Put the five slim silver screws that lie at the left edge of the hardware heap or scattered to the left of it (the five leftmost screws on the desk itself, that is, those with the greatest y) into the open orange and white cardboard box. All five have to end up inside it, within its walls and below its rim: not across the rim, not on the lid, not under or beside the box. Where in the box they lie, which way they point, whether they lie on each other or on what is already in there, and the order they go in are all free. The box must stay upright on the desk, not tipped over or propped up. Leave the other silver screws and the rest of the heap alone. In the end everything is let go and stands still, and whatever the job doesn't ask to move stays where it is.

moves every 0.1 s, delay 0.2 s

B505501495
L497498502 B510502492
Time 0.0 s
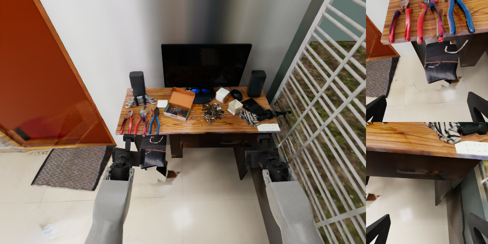C551 R585685355506563577599488502089e578651204 L440684356491563577599515499089e449651206 E500551

L497498502 B515503490
L498498501 B518504488
B519505488
B519505488
B519505488
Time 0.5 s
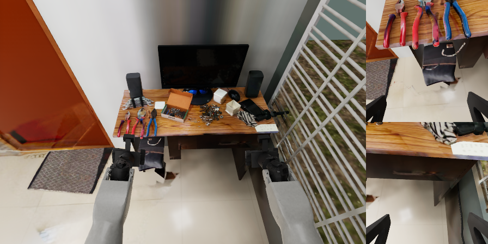C550 R582687357506563577599488502089e574654206 L437686358492563577599515499089e445653207 E500551

B519505488
B519505488
B519505488
B519505488
B519505488
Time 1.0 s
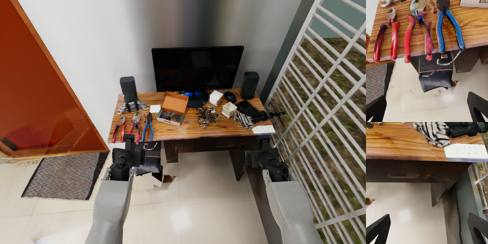C551 R588687358506563577599488502089e582653208 L443686359491563577599515500089e452653208 E500551

B519505488
B519505488
B519505488
B519505488
B519505488
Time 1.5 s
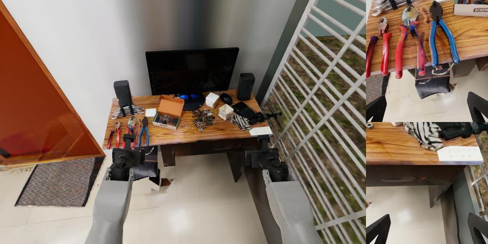C551 R587687359506563577599488502089e580653209 L441686360491563577599515499089e450653210 E500551

B519505488
B519505488
B519505488
B519505488
B519505488
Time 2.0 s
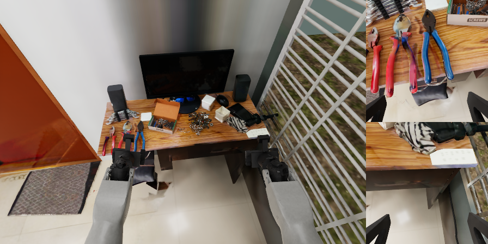C550 R583686361506563577599488502089e575652211 L438685362491563577599515499089e446652212 E500551

B519505488
B519505488
B519505488
B519505488
B519505488
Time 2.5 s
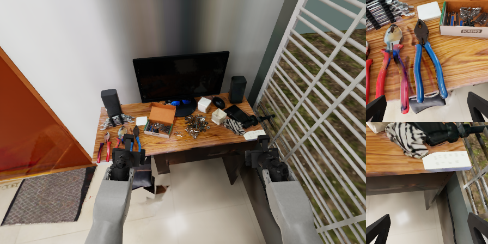C550 R586685358506563577599488502089e579652208 L441685359491563577599515499089e450652209 E500551

B519505488
B519505488
B519505488
B519505488
B519505488
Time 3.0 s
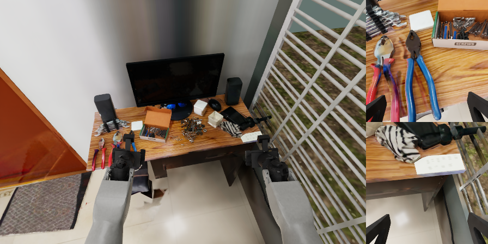C551 R581683356506563577599488502089e574649206 L436682357491563577599515499089e445649207 E500551

B519505488
B519505488
B519506488
B519506488
B519506488
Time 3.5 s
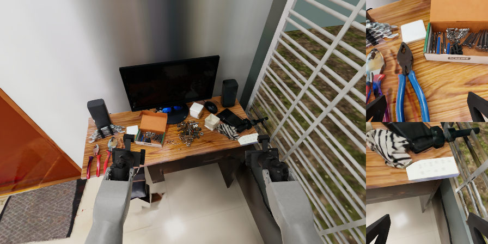C551 R586686357506563577599488502089e578653206 L440685358492563577599515499089e449652208 E500551

B514504492
B509503496
hold
hold
hold
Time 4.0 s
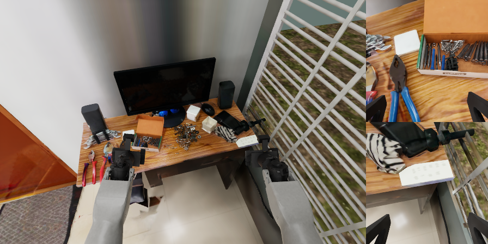C551 R587684359506563577599488503089e580650208 L441682359491563577599515500089e450650209 E500551

hold
L510501501497507503488
L519501503493513506488
L520499504492517507481
L514495508493516508488
L512496507493515509481
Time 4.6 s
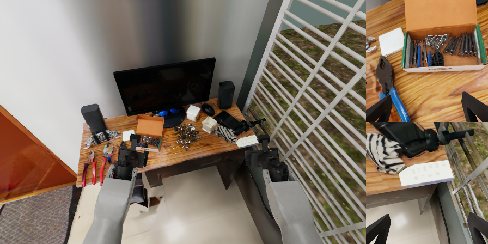C551 R586684359506563577599488503089e580650208 L448684359498568573597518486074e445649211 E500551

L513497507493515509488
L517498506492516508481
L515498507492516508488
L512496509493515508481
L511495509493515508488
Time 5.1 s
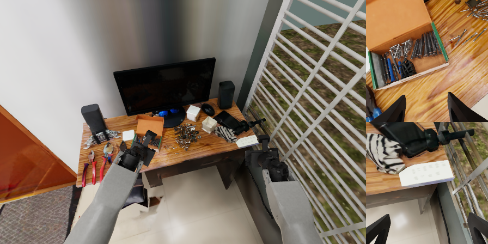C551 R586684359506563577599488503089e580650208 L460684360510578562586525455042e428644222 E500551

L513495509493515508494
L514495509493515508500
L513494511494515508500
L515495510494515508500
L516495510493516507500
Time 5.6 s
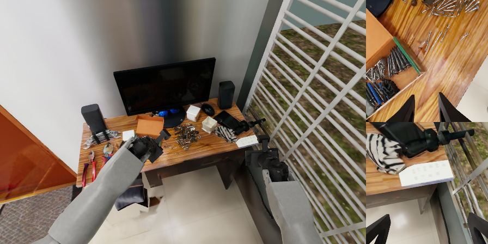C551 R586684359506563577599488503089e580650208 L471684361515587546565526429026e416635238 E500551

L513494512494515508500
L514493513494515508500
L517492513493516508500
L519495512493517507500
L519496513493517508500
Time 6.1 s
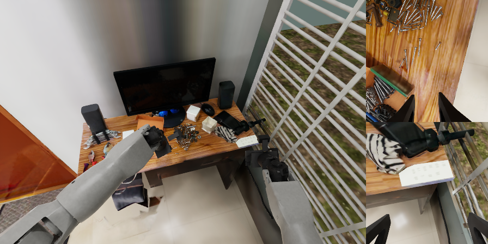C551 R586684359506563577599488503089e580650208 L481685362515595529540521411026e413626257 E500551

L518500513493516508500e521487535
L522503512493517507500e527491531
L521510510493517506500
L515517503492516506500
L506510505496508504500
